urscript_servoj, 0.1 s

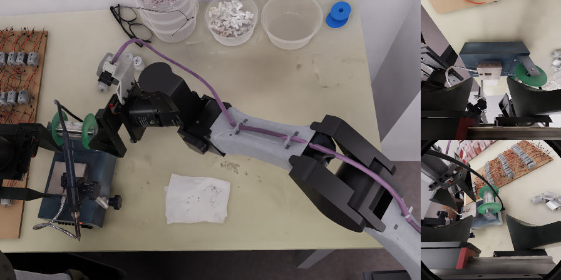R joints 53 139 104 21 -27 18, 323 273 130, 15 97 -21, 89 -23 -39, 86. L joints 25 91 71 -72 4 -56, 240 376 125, -1 -7 -100, 99 -15 0, 87. Camera 1 -2 848, 36 9 -93, -4 -99 -11
servoj([0.9334, 2.4182, 1.8157, 0.3631, -0.4693, 0.3055]) # right
rq_move(2) # right
servoj([0.4297, 1.5899, 1.2329, -1.2523, 0.0615, -0.9848]) # left
rq_move(1) # left

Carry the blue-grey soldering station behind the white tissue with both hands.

servoj([0.9552, 2.4994, 1.9353, 0.3213, -0.4498, 0.3128]) # right
rq_move(1) # right
servoj([0.4268, 1.5988, 1.1684, -1.1862, 0.0608, -0.9912]) # left
rq_move(0) # left
